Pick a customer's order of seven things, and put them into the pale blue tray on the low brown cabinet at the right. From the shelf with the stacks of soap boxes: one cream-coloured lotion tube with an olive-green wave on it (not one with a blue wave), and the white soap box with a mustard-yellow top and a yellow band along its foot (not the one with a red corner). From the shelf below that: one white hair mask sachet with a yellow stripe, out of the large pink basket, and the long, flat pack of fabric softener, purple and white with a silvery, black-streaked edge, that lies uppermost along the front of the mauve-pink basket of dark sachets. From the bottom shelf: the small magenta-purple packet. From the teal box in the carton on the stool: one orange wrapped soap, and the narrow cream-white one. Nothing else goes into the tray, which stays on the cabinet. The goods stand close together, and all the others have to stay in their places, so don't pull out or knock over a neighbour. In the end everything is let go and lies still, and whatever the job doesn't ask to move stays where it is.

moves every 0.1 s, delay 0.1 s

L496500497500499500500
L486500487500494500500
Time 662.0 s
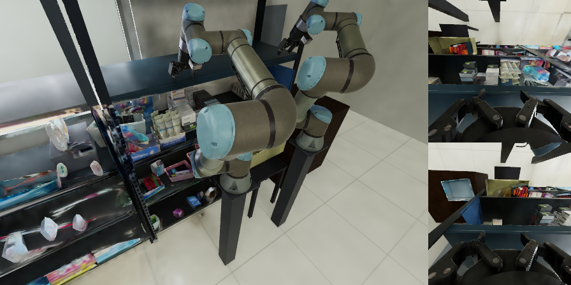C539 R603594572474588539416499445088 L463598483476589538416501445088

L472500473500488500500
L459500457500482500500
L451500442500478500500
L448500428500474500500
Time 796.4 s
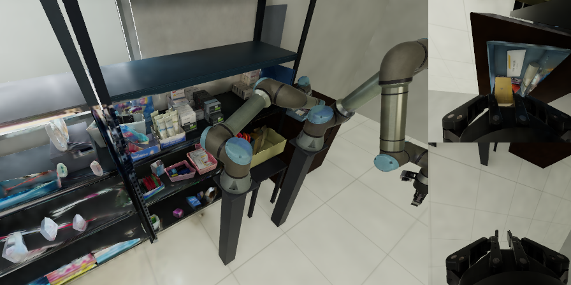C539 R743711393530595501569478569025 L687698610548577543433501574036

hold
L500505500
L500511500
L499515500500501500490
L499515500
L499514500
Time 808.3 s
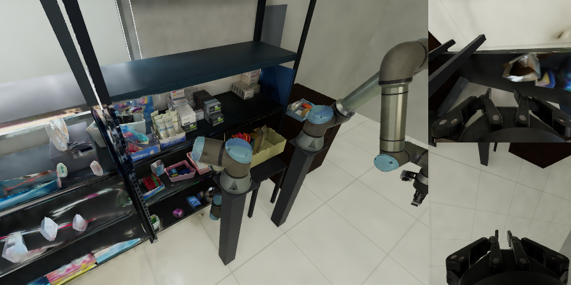C539 R743711393530595501569478569025 L505853525496561579410532471060

L402516466483474504500
L386518447480469504500
L384517427478467502500
L395514414479468501500
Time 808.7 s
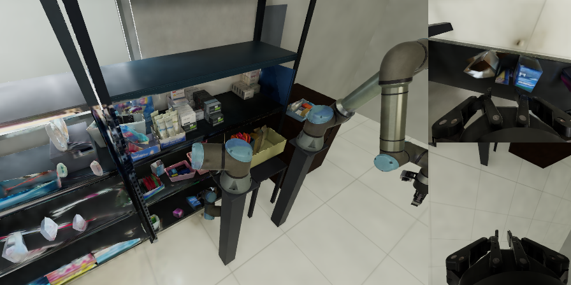C539 R743711393530595501569478569025 L471859511470575559424518438060

L413509410480471499500
L438505421484476498500
L463502446490484498500
L484501476496493499500
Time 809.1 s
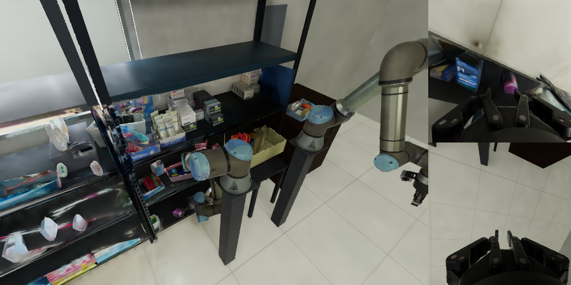C539 R743711393530595501569478569025 L442863480456586527449502414060

L496500495
hold
hold
hold
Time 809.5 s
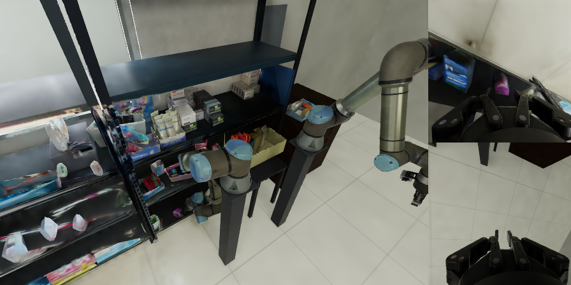C539 R743711393530595501569478569025 L439863476456587524453500412060

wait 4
L497505502
L494509503
L492513504
L492514502
L492514503
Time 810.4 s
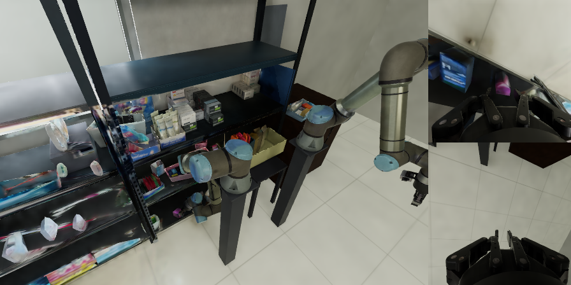C539 R743711393530595501569478569025 L437866478456586524453500412060

L492514502
L493514502
L493514502
L493514503
